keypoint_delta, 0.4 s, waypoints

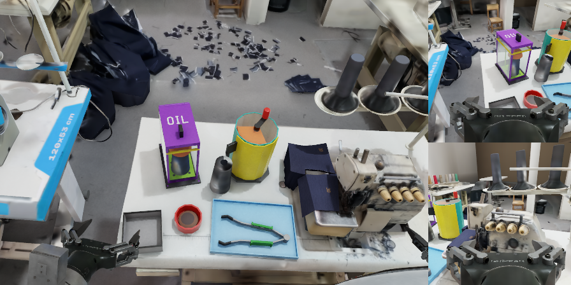R 533 644 321, -28 27 92, 96 2 29, 102. L -152 631 281, 17 57 80, 98 -2 -20, 102. Camera 854, 6 78 63, 100 -8 0

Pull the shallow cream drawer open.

R477499501567484530472510481 L507548486459467527558495494
